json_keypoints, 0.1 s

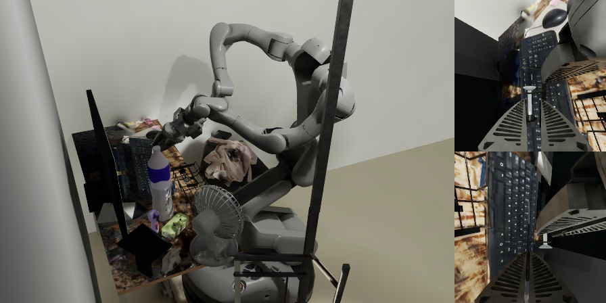R 594 -266 126, 83 -8 -55, 56 3 83, 2. L 622 -212 150, 52 -40 -75, -79 11 -60, 26. Camera 881 1421 1241, -28 -78 -56, -94 34 0
{"right": {"points": [494.6, -256.7, 192.7, 587.8, -266.5, 117.0, 600.2, -265.8, 135.3]}, "left": {"points": [559.9, -163.9, 240.0, 604.2, -209.7, 135.7, 640.4, -214.9, 163.5]}}

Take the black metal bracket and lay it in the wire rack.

{"right": {"points": [494.6, -256.6, 192.7, 588.3, -266.4, 117.8, 599.5, -265.7, 134.4]}, "left": {"points": [570.0, -161.7, 234.8, 615.9, -206.2, 130.7, 651.7, -211.2, 158.7]}}
